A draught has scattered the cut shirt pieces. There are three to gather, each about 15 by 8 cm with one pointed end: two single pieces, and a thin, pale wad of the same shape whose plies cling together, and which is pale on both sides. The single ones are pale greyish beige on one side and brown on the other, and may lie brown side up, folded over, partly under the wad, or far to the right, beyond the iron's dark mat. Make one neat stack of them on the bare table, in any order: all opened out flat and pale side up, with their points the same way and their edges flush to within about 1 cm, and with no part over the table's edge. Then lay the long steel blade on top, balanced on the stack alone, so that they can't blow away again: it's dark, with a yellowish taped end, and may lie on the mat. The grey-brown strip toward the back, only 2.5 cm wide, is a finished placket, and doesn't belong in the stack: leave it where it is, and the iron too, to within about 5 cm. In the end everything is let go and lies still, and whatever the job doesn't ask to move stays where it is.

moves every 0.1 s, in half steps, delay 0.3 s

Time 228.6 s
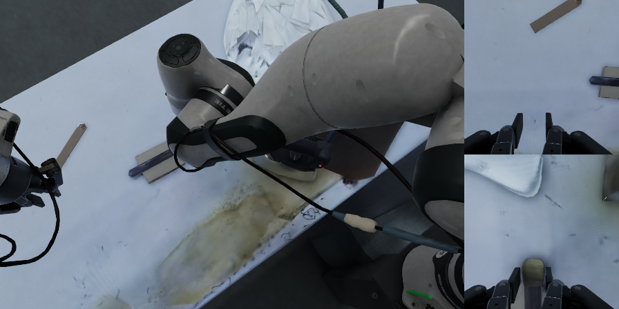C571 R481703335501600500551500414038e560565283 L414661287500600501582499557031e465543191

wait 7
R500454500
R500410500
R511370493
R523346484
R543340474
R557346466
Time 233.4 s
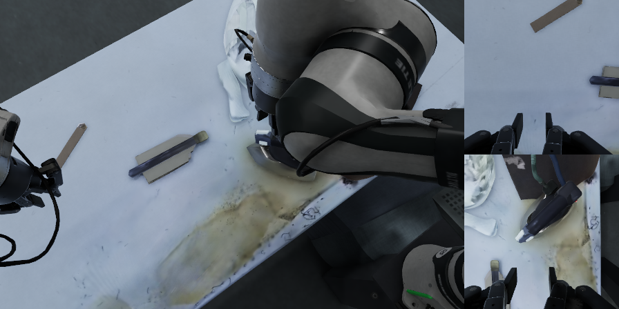C571 R519645317500600500551500414042e612535253 L414661287501600500582499557031e465543191

hold
hold
hold
hold
hold
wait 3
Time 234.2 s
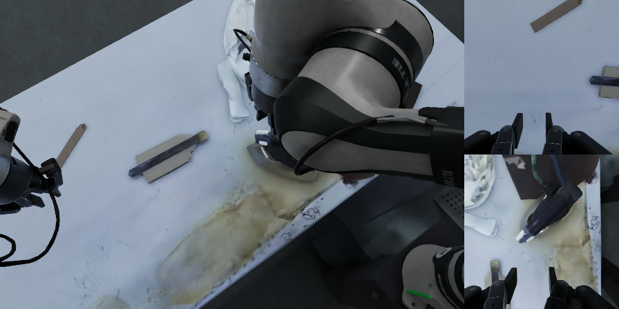C571 R518645317501600500551500414042e611535253 L414661287501600500582499557031e465543191

hold
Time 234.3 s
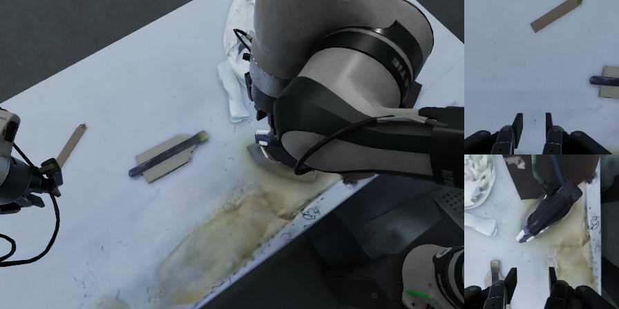C571 R518645317501600500551500414042e611535253 L414661287501600500582499557031e465543191

done
